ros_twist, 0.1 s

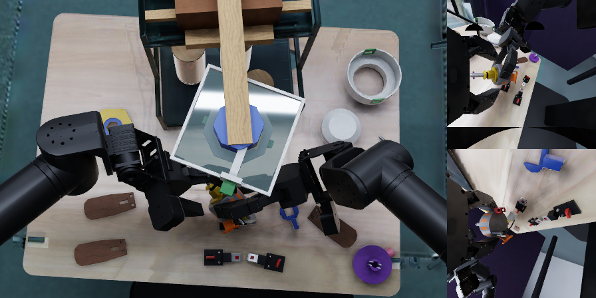R 284 64 95, -24 89 -38, -57 19 80, 72. L 288 70 118, -11 -64 -76, -48 70 -52, 83. Camera 167 53 1206, 20 1 -98, 6 -100 0

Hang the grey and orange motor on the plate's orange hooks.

right_twist: {linear: {x: 0.000, y: 0.000, z: 0.000}, angular: {x: 0.00, y: 0.00, z: 0.00}}
right_gripper: {position: 0.058}
left_twist: {linear: {x: 0.011, y: 0.023, z: 0.019}, angular: {x: 0.00, y: 0.00, z: 0.00}}
left_gripper: {position: 0.083}
